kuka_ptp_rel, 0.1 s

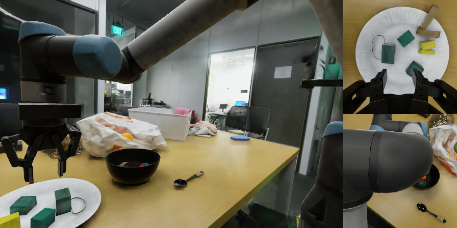R joints -155 -61 94 -124 -90 -150, 521 388 87, 0 1 -100, 10 100 1, 44. Camera 95 492 276, 62 -77 -12, -77 -63 7

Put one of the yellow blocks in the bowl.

PTP_REL {A1 1.29, A2 0.94, A3 -1.06, A4 0.04, A5 0.09, A6 2.88}
